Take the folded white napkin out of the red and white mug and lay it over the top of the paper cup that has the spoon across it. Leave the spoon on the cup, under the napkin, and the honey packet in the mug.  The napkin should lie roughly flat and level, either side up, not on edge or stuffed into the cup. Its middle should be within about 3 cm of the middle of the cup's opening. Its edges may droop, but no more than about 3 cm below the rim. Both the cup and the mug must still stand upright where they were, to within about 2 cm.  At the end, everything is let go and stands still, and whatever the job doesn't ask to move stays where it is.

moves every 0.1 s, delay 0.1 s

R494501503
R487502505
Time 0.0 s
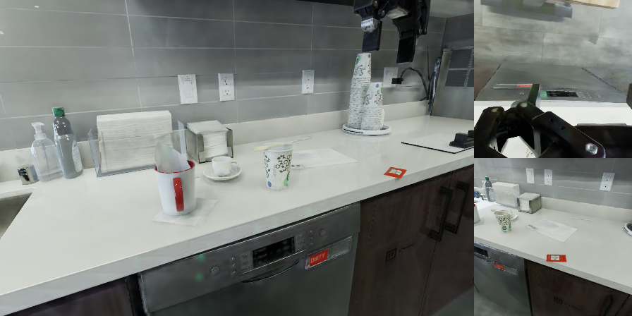C518 R557498351491598482416483449088e614436254

R470505512500502500500
R453506519501505499500
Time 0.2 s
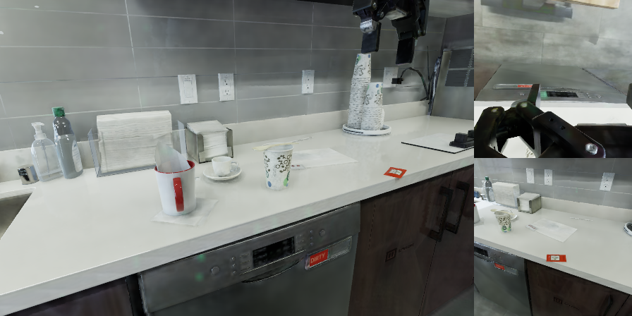C518 R557499351491598482416483449088e613435255

R434508526501511498500
R422509532501516497500
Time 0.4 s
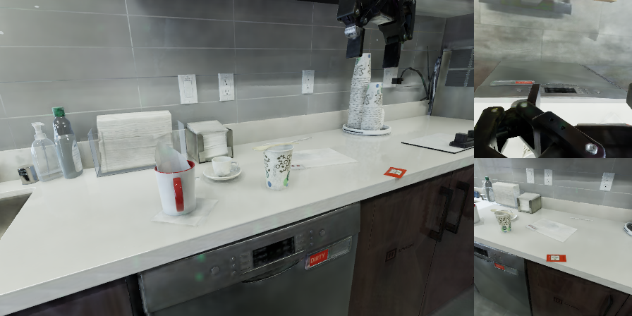C518 R551500353491598484414484451088e611434258

R417509535501522496500
R416510537501526496500
